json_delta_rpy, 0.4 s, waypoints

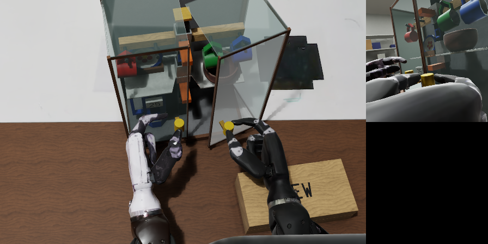R 463 -29 142, 51 79 34, 86 -49 -15, 18, tips -25 92 163, -28 138 170, -36 102 114, -47 103 106, -63 105 95. L 457 77 159, 67 -72 17, 64 68 36, 28, tips 13 107 154, 13 160 153, 27 113 100, 43 111 100, 65 111 101. Camera 97 54 858, 46 0 -89, 1 -100 0

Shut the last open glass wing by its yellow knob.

{"right": {"position": {"x": 15.2, "y": 55.7, "z": -4.0}, "rotation": {"roll": 0.4, "pitch": -1.7, "yaw": -4.8}, "grip": 0.10, "thumb": {"thumb_x": 0.0, "thumb_y": -0.6, "thumb_z": 0.2}, "index": {"index_x": 0.0, "index_y": 0.6, "index_z": 0.1}}, "left": {"position": {"x": -27.4, "y": 49.3, "z": 8.7}, "rotation": {"roll": 0.9, "pitch": -2.0, "yaw": -12.1}, "grip": 0.41, "thumb": {"thumb_x": 0.0, "thumb_y": 0.3, "thumb_z": -0.1}, "index": {"index_x": 0.0, "index_y": -0.5, "index_z": -0.1}, "middle": {"middle_x": 0.0, "middle_y": 0.0, "middle_z": -0.1}}}
